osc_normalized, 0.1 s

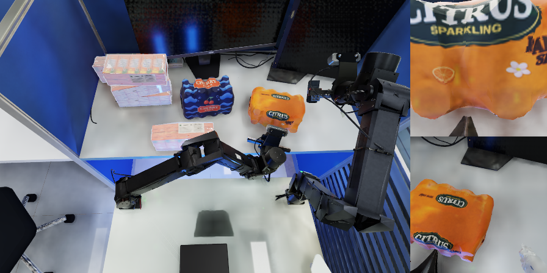R 248 -343 312, 70 -1 -71, -1 -100 1, 87. L 257 -246 51, 95 -27 -16, -28 -96 -6, 0. Camera -181 38 828, 47 -2 -88, -3 -100 1

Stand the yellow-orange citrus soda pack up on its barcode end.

[0.000, 0.000, 0.000, 0.000, 0.000, 0.000, -1.00, 0.046, -0.017, 0.041, 0.013, 0.000, -0.002, 1.00]
